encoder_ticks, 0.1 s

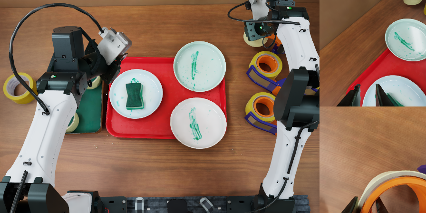R joints -4 140 123 -46 -11 -21, 582 -264 92, 46 16 -87, 33 -94 1, 18. L joints -3 84 66 -24 30 36, 404 150 246, 62 -53 -58, -72 -67 -16, 16. Camera 27 36 890, 33 1 -94, 0 -100 -2
2002,3637,3443,1527,1918,1804,18,2008,3006,2798,1779,2394,2460,16

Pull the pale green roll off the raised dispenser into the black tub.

2002,3593,3499,1470,1875,1841,0,2024,3009,2762,1841,2520,2551,16
